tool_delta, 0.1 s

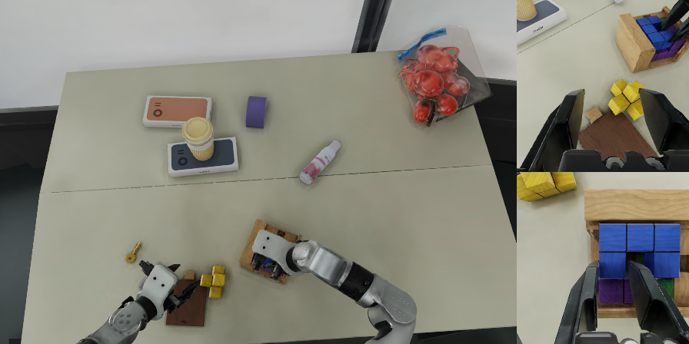R 12 988 249, -48 86 18, 37 1 93, 23. L -167 935 207, 54 52 66, 78 0 -63, 48. Camera 1058, -2 90 43, 100 2 0

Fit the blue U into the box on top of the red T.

R494500509500500500486 L500500500500500500501
